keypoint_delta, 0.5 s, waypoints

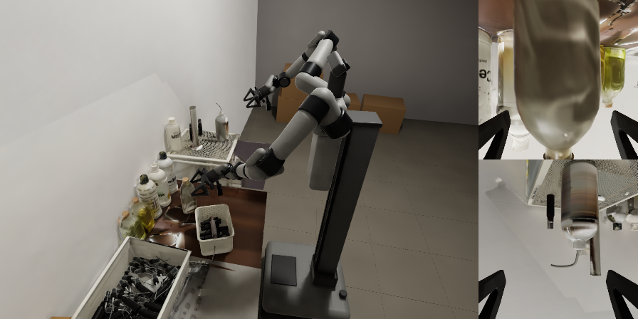R 42 638 1486, -84 53 -12, 15 1 -99, 89. L -211 850 1016, -86 49 -16, 18 0 -98, 89. Camera 982, 0 56 83, 100 0 0

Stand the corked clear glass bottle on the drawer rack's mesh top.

R500500500499500505501500496 L474518497491501543508501462
